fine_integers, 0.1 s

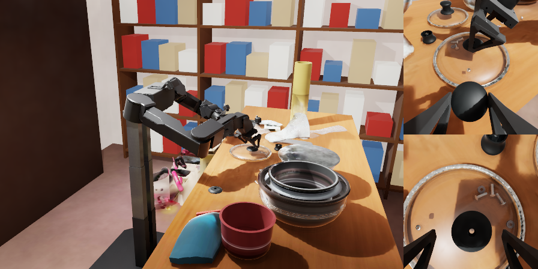R 617 64 61, 27 39 -88, 82 -57 0, 84. L 477 153 88, 75 -43 -50, -49 -87 0, 46. Base. Camera 947 -1691 758, -31 89 -34, 95 32 0
61657,6394,6117,-25246,-13188,-6320,8433,47697,15265,8850,24386,-6398,14035,4557,0,0,0

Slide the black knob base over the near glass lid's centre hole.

61667,6478,6112,-25222,-13185,-6347,7655,47719,15275,8893,24384,-6392,14038,3898,0,0,-7
